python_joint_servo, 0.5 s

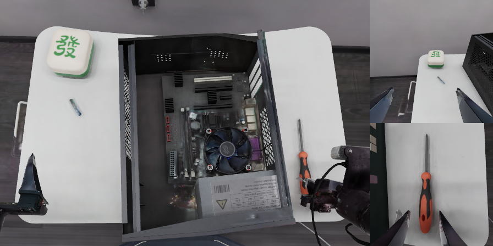R joints -2 66 10 -5 -13 5, 210 -274 50, 46 21 -86, -2 -97 -25, 41. L joints -9 3 0 -11 -8 3, 241 288 192, 96 -2 -27, -5 -100 -8, 88. Camera 158 5 706, 27 -2 -96, -1 -100 1
right.servo_j([-0.035, 1.154, 0.172, -0.084, -0.230, 0.080])
right.gripper.move(0.041)
left.servo_j([-0.151, 0.046, 0.004, -0.186, -0.136, 0.057])
left.gripper.move(0.088)

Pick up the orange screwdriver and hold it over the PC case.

right.servo_j([0.007, 1.317, 0.125, 0.146, -0.205, 0.122])
right.gripper.move(0.040)
